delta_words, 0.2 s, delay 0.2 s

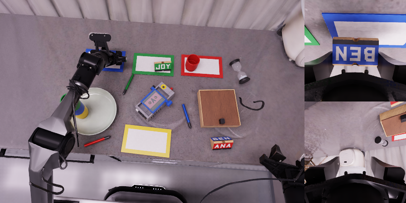R 384 564 51, 38 59 71, -87 -3 49, 66. L -173 702 471, 6 76 64, -100 2 7, 72. Camera 762, 1 94 35, 100 -1 0

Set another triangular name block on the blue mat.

R right 23 down 5 near 1 tipnear 4 cw 3 open 1 L left 1 down 16 away 1 tipleft 1 close 41
